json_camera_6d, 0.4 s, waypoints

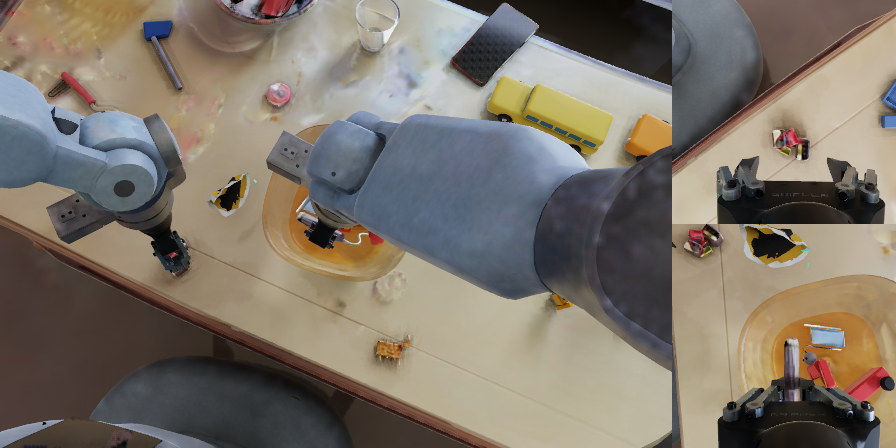R -15 8 787, -11 21 97, 48 -85 24, 16. L -248 31 804, -10 31 95, -48 -85 22, 75. Camera 869, 2 -27 -96
{"right": {"position": [-0.015, 0.008, 0.787], "rotation": [-0.872, -0.489, 0.002, 0.476, -0.847, 0.238], "gripper": 0.016}, "left": {"position": [-0.248, 0.031, 0.804], "rotation": [-0.869, 0.434, -0.237, -0.484, -0.846, 0.225], "gripper": 0.075}}

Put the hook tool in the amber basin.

{"right": {"position": [-0.014, 0.029, 0.845], "rotation": [-0.880, -0.474, 0.013, 0.463, -0.851, 0.248], "gripper": 0.000}, "left": {"position": [-0.256, 0.048, 0.849], "rotation": [-0.869, 0.432, -0.242, -0.483, -0.846, 0.226], "gripper": 0.075}}
